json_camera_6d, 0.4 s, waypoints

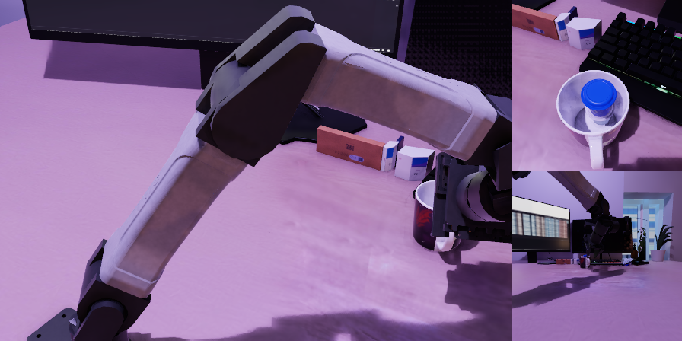R 263 81 847, 7 7 99, 99 8 -8, 45. Camera 611, 0 -84 -54
{"arm": {"position": [0.263, 0.081, 0.847], "rotation": [0.088, -0.994, 0.064, 0.993, 0.083, -0.080], "gripper": 0.045}}

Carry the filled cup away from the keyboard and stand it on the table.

{"arm": {"position": [0.258, 0.075, 0.843], "rotation": [0.069, -0.997, 0.026, 0.995, 0.068, -0.067], "gripper": 0.045}}
